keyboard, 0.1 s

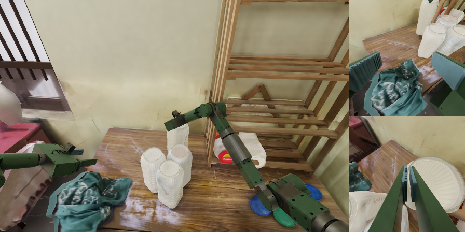R -17 516 691, -46 67 59, 79 0 61, 5. L -351 497 456, 45 62 64, 82 -1 -57, 86. Base. Camera 806, 0 56 83, 100 1 0

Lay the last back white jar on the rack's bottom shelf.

R> a2 r27 s4 i2 j2 x5
